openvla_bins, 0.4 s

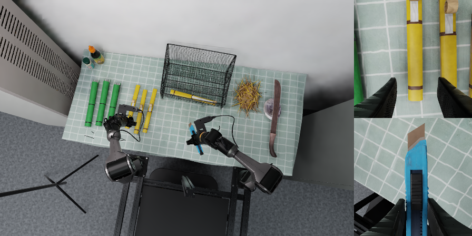R 96 101 1154, -24 9 97, 92 -30 26, 24. L -276 9 1257, 6 -8 100, 97 23 -4, 44. Camera 1308, 0 -19 -98

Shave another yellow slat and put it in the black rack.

128 128 128 128 128 128 0 127 128 128 128 128 128 113
